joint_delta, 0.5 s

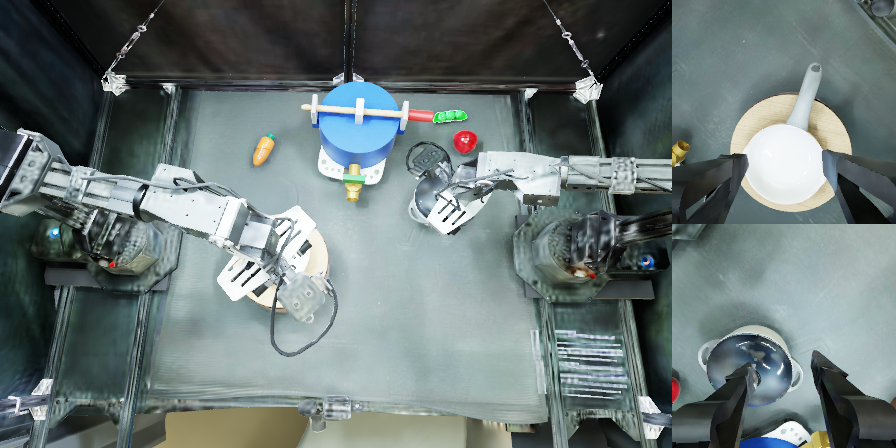R joints -12 -15 34 1 70 34, 42 -213 130, -1 -2 -100, -71 70 -1, 46. L joints -13 -2 -4 -1 84 32, -82 98 264, -6 -19 -98, -70 71 -10, 50. Camera -211 12 924, 29 1 -96, 2 -100 0

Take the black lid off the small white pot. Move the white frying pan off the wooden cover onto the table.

R499500500500500499499 L471578521505480592499
